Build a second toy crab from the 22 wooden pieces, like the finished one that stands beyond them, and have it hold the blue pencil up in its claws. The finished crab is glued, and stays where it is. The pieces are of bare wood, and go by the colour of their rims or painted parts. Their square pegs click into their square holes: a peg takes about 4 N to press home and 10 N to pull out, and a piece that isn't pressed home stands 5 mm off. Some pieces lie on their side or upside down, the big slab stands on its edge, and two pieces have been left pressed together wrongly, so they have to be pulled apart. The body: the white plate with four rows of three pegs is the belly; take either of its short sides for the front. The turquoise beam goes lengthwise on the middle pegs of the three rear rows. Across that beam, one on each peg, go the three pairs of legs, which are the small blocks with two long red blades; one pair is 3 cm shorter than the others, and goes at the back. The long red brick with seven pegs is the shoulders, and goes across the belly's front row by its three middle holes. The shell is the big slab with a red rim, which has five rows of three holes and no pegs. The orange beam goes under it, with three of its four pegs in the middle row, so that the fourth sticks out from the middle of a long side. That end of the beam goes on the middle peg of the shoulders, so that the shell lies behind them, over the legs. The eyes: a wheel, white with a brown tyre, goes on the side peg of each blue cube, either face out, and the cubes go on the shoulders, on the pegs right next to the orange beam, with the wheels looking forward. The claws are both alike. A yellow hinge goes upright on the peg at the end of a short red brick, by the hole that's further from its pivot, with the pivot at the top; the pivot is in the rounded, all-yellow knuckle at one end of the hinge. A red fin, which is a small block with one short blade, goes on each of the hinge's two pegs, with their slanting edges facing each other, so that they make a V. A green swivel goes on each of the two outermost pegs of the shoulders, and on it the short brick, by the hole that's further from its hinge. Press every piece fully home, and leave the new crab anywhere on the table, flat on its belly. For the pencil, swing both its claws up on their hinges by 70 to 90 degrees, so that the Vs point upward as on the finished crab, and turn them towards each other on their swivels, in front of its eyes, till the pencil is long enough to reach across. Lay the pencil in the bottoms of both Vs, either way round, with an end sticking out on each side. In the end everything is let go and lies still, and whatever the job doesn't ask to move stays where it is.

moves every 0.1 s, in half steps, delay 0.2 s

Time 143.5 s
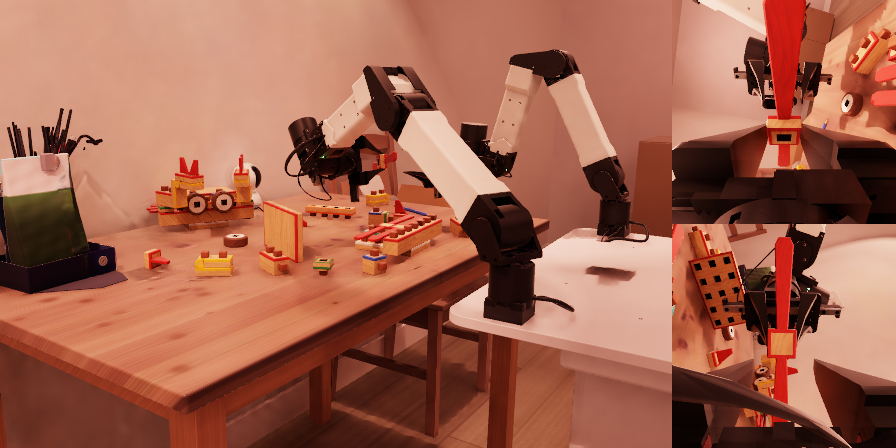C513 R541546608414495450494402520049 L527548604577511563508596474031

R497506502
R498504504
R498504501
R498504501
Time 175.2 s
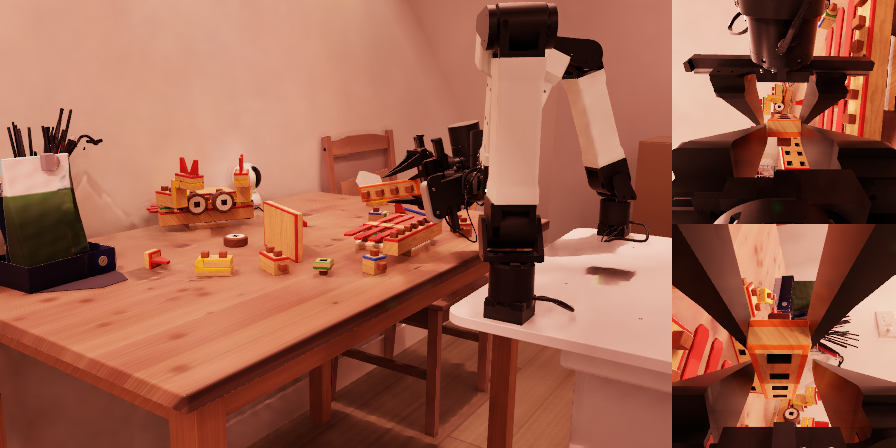C513 R526554553409521464477403500047 L538553552439517578526597499031

R501504502
R527498510
R554490520
R560482535504504499500
R554480545508508497500
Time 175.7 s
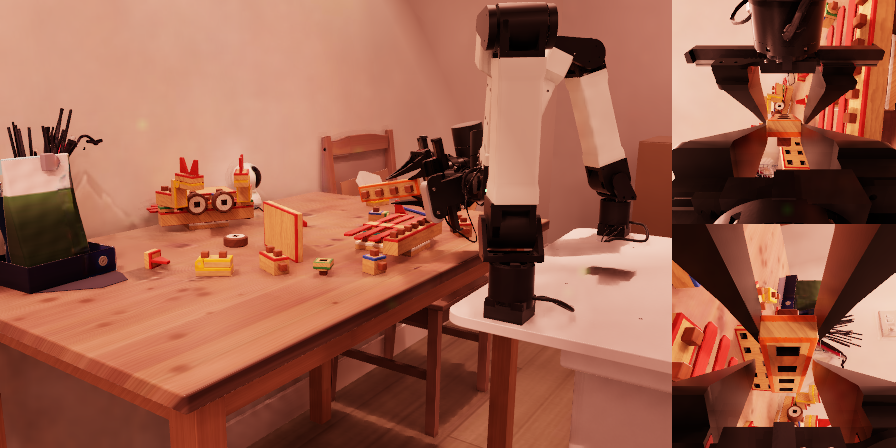C513 R530555554409523465476403500047 L538553552439517577526597499031

R532492531508506497500
R527496537510508493500 L501504504492498506490
R535494551513514491500 L501506509484498512490
R540488565516518488500 L501510512479498515490
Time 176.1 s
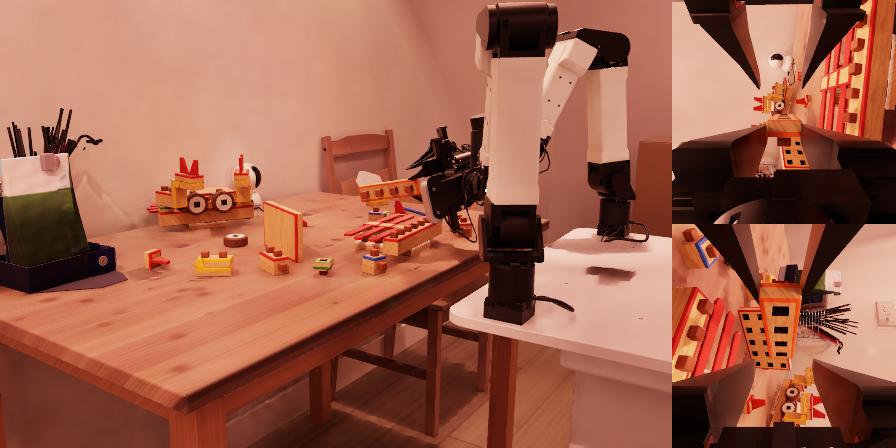C513 R539552560408525469474403498047 L537553552438517577525597499031

R525498541511512492500 L503508508484500512490
R528502542512512489500 L502508506484500512490
R536496553513514488500 L501508509481500514490
R541490567515516487500 L504510512477500516490
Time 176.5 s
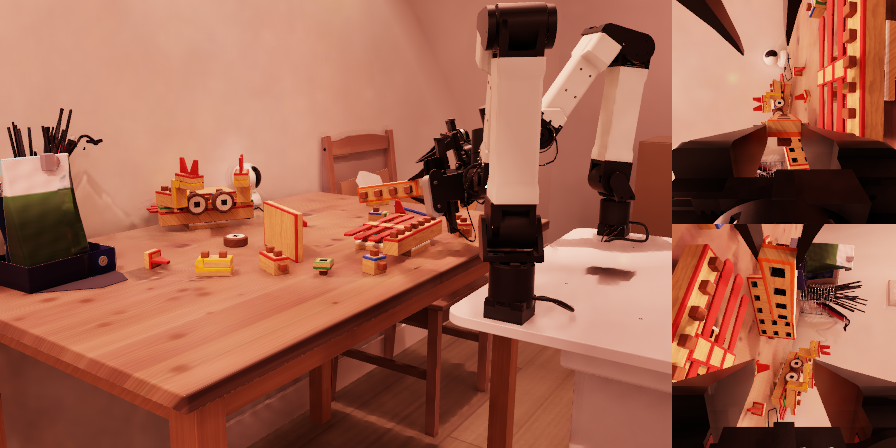C513 R546550570408533480468406493047 L537555554436520574517598488031

R528500542510510490500 L503510508484500512490
R529502541509510489500 L502510506484500512490
R538494552511512487500 L501508509481500514490
R542488566514516485500 L504508512477502516490
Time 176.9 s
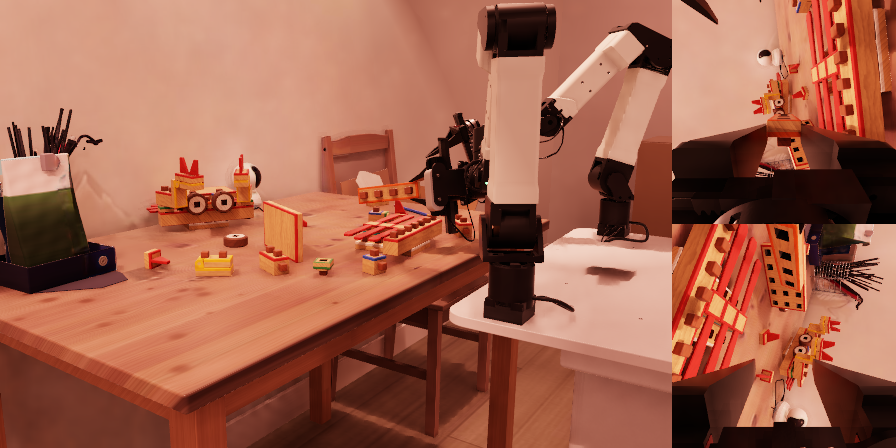C513 R551548579408539489462408490047 L538556555435523572510597479031

R527496540509510489500 L502508506484502512490
R528496542509510489500 L502508506484500512490
R536490553509512486500 L501508509481500514490
R542484561509514486500 L503510510477500516490
